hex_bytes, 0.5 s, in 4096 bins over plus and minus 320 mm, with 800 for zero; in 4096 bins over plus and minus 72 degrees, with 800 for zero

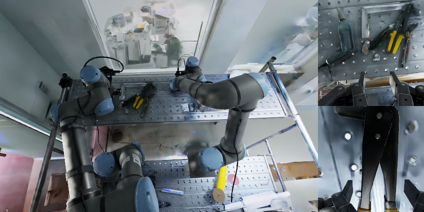R 213 1065 708, 0 100 0, 9 0 100, 80. L -266 781 472, 1 96 28, 100 0 -5, 42. Camera 1531, 0 89 46, 100 0 0

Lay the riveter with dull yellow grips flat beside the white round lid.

8037FE8067FE8007FFEFC80080080080080080085B
